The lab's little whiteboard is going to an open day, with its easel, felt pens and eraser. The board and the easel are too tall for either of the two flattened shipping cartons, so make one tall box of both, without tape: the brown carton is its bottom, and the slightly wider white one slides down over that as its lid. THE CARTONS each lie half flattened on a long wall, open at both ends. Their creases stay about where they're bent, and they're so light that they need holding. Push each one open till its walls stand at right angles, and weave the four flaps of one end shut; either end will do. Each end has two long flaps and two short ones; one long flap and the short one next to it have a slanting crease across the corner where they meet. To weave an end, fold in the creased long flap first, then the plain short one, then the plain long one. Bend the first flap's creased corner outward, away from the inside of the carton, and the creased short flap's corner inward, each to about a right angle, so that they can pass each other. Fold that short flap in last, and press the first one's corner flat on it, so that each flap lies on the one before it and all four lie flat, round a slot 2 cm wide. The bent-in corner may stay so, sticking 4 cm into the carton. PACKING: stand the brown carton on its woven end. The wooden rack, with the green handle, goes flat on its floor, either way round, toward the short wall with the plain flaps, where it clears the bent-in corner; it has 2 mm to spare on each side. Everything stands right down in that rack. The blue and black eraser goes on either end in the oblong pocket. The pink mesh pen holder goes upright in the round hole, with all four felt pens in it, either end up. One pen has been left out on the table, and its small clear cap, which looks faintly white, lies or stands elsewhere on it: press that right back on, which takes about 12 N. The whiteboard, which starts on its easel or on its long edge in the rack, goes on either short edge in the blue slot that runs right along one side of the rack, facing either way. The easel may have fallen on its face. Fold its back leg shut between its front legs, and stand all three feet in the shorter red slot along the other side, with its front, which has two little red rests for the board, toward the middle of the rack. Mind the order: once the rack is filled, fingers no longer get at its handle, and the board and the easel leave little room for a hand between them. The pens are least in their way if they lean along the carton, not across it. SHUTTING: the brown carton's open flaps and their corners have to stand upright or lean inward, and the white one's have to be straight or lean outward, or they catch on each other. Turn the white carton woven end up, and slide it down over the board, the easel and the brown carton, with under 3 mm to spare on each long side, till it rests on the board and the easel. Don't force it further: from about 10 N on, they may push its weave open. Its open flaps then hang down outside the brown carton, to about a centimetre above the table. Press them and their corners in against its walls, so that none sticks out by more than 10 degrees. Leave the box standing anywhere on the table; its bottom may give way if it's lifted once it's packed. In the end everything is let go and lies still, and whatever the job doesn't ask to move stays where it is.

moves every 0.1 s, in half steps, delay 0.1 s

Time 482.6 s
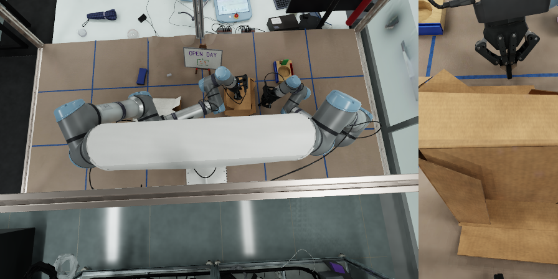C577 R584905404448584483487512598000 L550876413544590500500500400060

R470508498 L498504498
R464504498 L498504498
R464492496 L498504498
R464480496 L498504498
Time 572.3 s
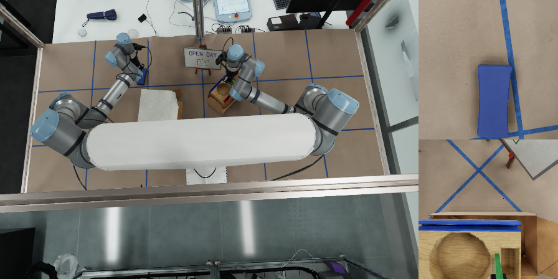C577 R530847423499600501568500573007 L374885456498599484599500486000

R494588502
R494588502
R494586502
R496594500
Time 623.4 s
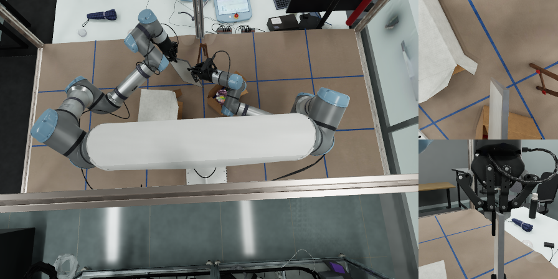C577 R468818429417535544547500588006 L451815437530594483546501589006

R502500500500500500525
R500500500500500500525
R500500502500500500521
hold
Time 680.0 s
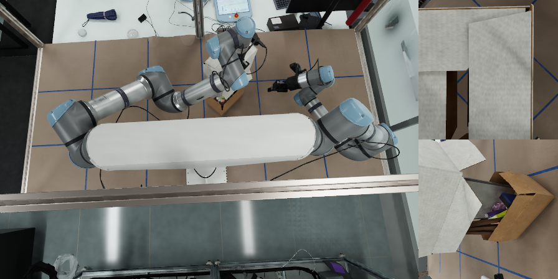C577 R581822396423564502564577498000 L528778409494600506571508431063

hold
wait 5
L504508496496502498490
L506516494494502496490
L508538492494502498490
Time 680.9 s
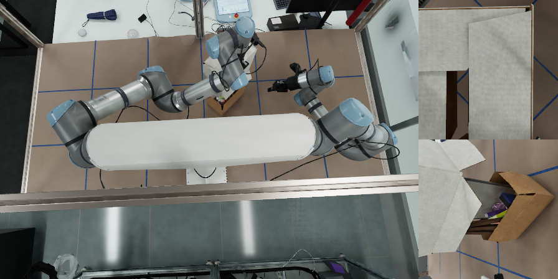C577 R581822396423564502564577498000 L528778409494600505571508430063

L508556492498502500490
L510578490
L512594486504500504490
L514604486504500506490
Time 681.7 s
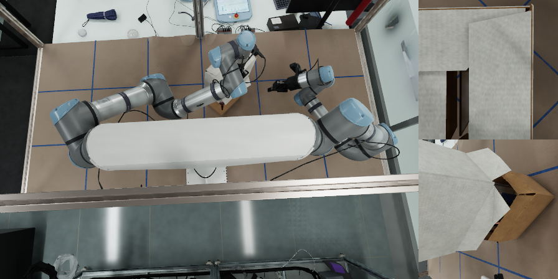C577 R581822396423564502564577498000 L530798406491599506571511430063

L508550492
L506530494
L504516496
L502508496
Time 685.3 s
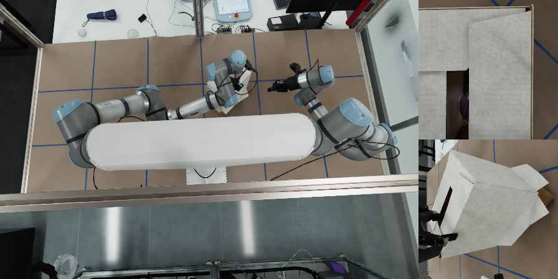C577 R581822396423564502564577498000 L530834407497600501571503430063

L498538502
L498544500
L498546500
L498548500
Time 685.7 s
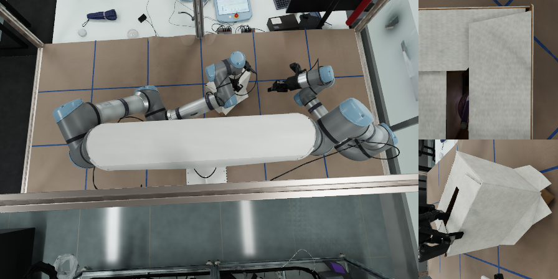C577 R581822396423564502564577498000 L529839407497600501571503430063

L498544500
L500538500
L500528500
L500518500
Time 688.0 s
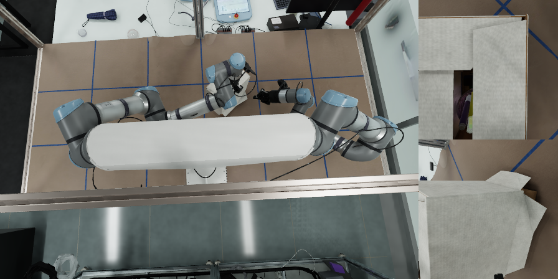C577 R563857398430565528551574455000 L529838406497600501571503430071

R402704498474580504500 L422458498500500498500
R402702498474580504500 L402468498
R402700498474578504500 L392476498498500498500
R412670510480560502500 L386478496
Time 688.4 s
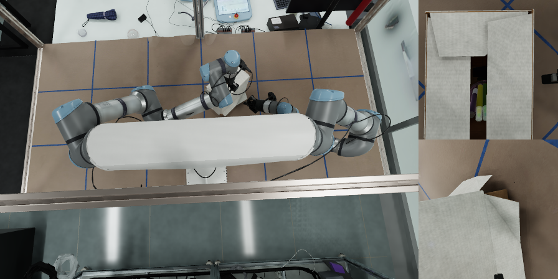C577 R552882399441569543531568433000 L520833406497600501571503430071

R420640522486542502500 L384480496498500498500
R428600532492524502500 L384480496
R434568542496514500500 L382480496498500496500
R466544548498506500500 L382480496
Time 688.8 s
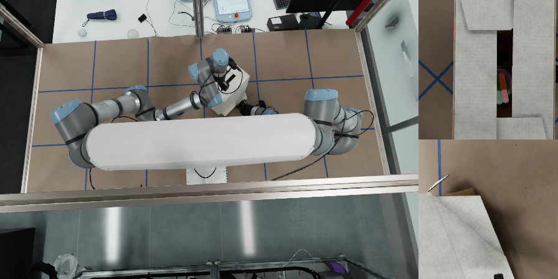C577 R543898401448571548518564425000 L507830406498600500571501430071

R494526552 L382480496
R522516558 L410484498
R538510558 L438490498
R548508560 L462496500
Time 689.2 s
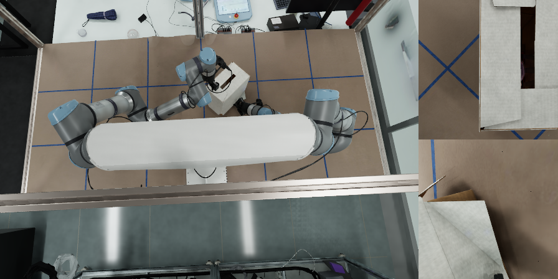C577 R542901408449571548517564425000 L495827405500600500571500430071

R554506560 L480500500
R556506560 L488502502
R556506558 L492502502
R556506558 L494502502
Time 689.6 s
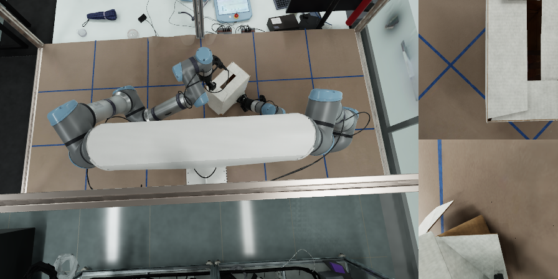C577 R549902415449571548517564425000 L493827405500600500571500430071

R556506558
R540504552
R524502546
R510500532
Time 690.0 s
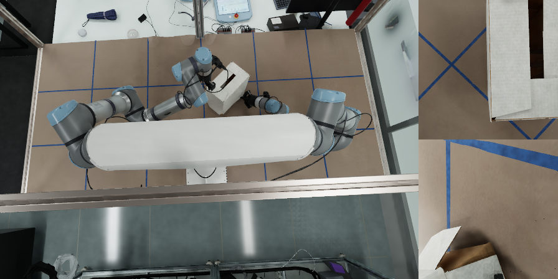C577 R555903421449571548517564425000 L492827405500600500571500430071

R502500522
R530492518502490500500
R558486516502480500500
R562480526500454500500
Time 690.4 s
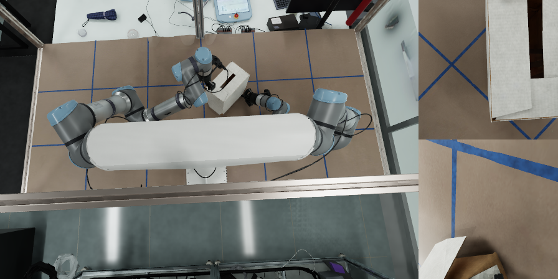C577 R557902424448571548519564425000 L492827405500600500571500430071

R560478536500430500500
R546474546500410500500
R532472552500398502500
R526470554502390502500
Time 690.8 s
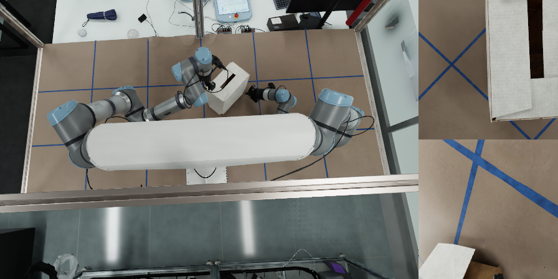C577 R563900428437571530540563433000 L492827405500600500571500430071

R524468556502388502500
R504470564502396502500
R484474574502404502500
R454480578500430502500
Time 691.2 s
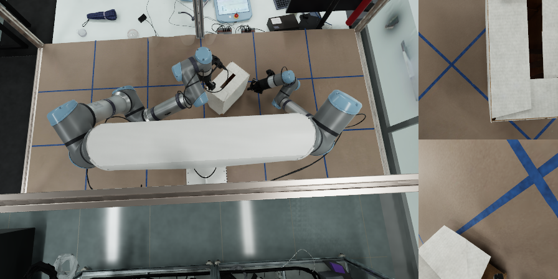C577 R565898435430571500564564457000 L492827405500600500571500430071

R428488580500454502500
R414498568500474500500
R408508554500488500500
R418516524
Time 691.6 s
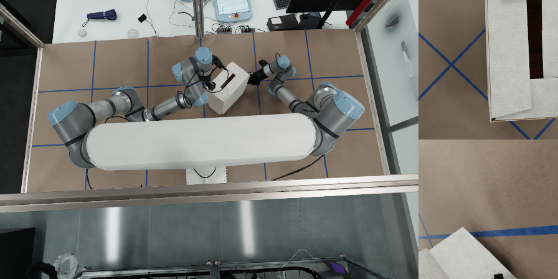C577 R557897444431571487571564470000 L492827405500600500571500430071

R430522498
R440524476
R450522466
R462514470
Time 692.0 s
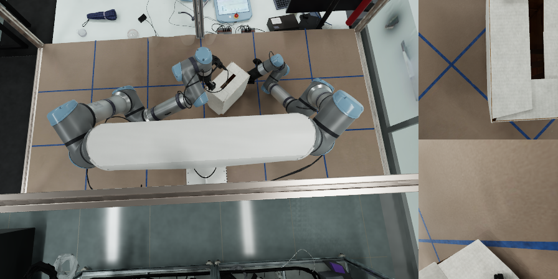C577 R548900444431571486571564471000 L492827405500600500571500430071

R478512476
R516488502
R552468522
R566430510
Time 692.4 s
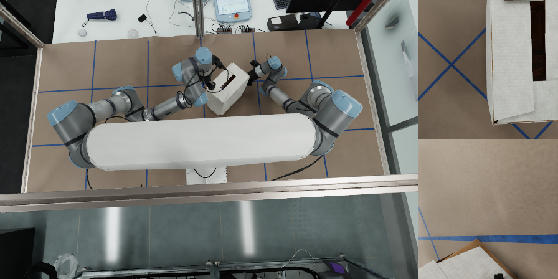C577 R547900442431571486571564471000 L492827405500600500571500430071

R574394496500504500500
R566366464500506500500
R554348440500508500500
R546338422500510500500
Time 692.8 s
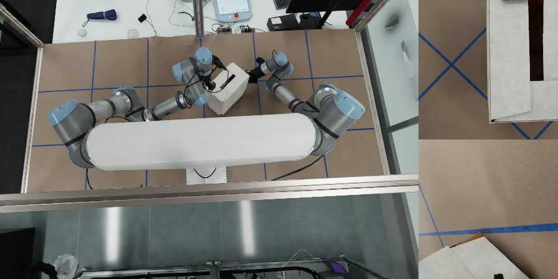C577 R556888442431571487571564470000 L492827405500600500571500430071

R542332412500510500500
R540330408500510500500
R538328406500510500500
R538328406500510500500
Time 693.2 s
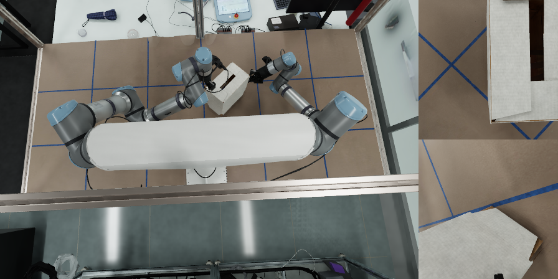C577 R560868432430571490569564467000 L492827405500600500571500430071

R536328406500510500500
R536328406500510500500
R536328404500510500500
R528370426500508500500
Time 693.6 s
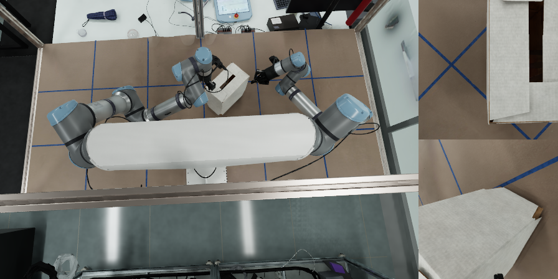C577 R565847421430571493568564464000 L492827405500600500571500430071

R520410450
R512450470
R506474486
R502488494
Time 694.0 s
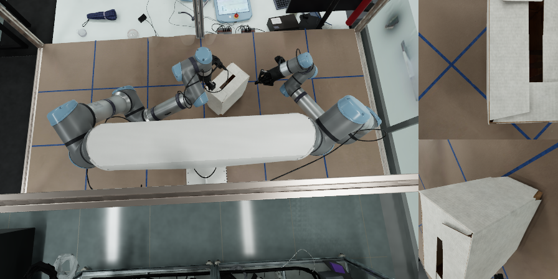C577 R567837415430571494567564463000 L492827405500600500571500430071

R502494496
hold
hold
hold
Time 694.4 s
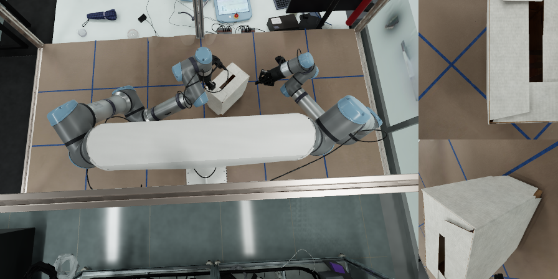C577 R567836414430571494567564462000 L492827405500600500571500430071

hold
hold
R520470504500500500540 L466490498
R542440506500500500540 L430480498
R562410506500500500540 L398470496
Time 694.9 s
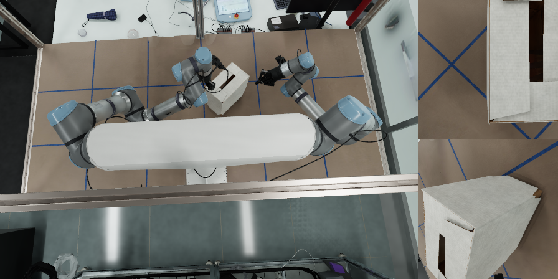C577 R568834414430571494567564462000 L490827405500600500571500430071

R574388506500500500540 L376462496
R560410504500500500540 L398470496
R542436502500500500540 L428478498
R524462500500500500531 L458486498
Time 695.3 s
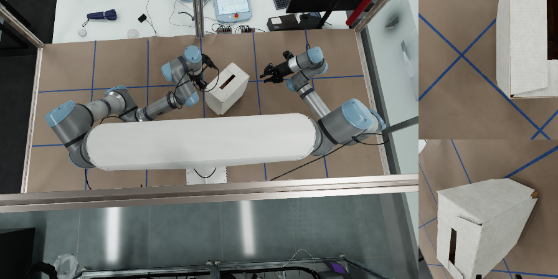C577 R576823415430571494567564462040 L477823405500600500571500430071

R512480500500500500530 L478492500
R506490500500500500526 L490496500
R502496500502500500514 L496498500
hold
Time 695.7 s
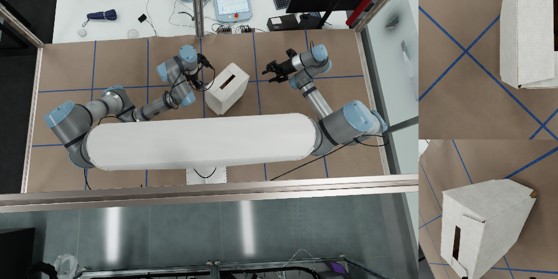C577 R578820415430571494567564462070 L475822404500600500571500430071

hold
R498504500
R498504500
R498504500
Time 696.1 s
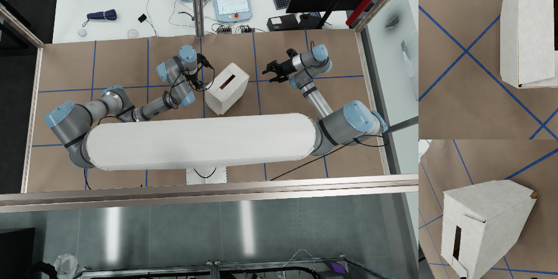C577 R578820415430571495567564463070 L475822404500600500571500430071

R498504498
hold
hold
hold
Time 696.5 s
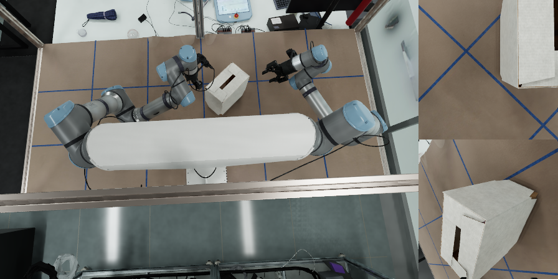C577 R578821415430571495567564463070 L475822404500600500571500430071

hold
hold
hold
hold
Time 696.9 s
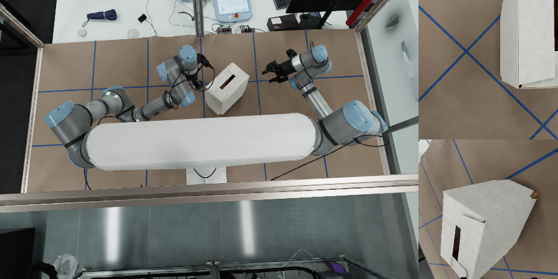C577 R578821415430571495567564463070 L475822405500600500571500430071

hold
hold
hold
hold
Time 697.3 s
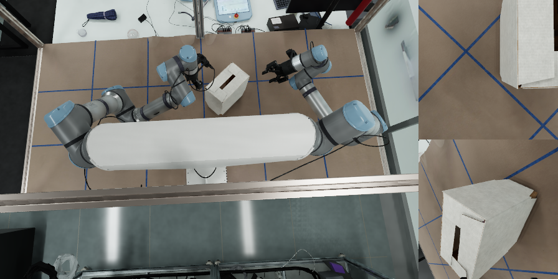C577 R578821415430571495567564463070 L475822404500600500571500430071

hold
hold
hold
hold
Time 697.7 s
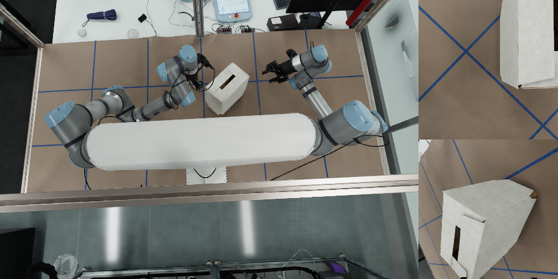C577 R578821415430571495567564463070 L475822404500600500571500430071

done
